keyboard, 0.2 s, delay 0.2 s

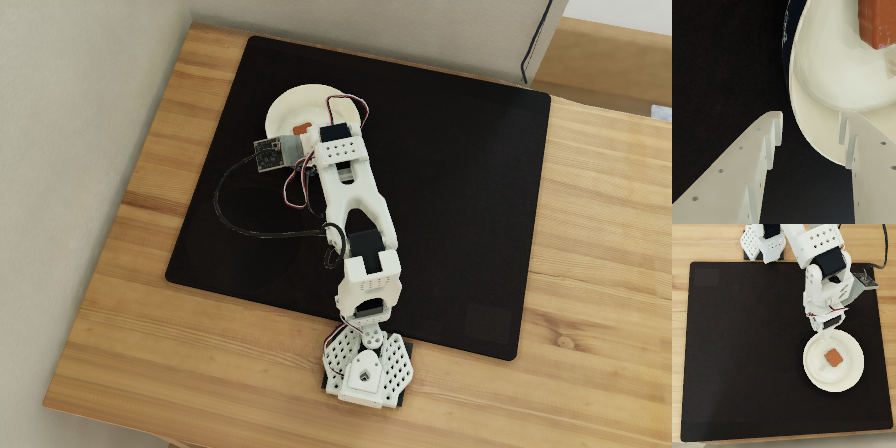R -10 781 436, -7 93 35, -18 -36 92, 19. Camera 853, 0 92 39, 100 0 0

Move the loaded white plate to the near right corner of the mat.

-
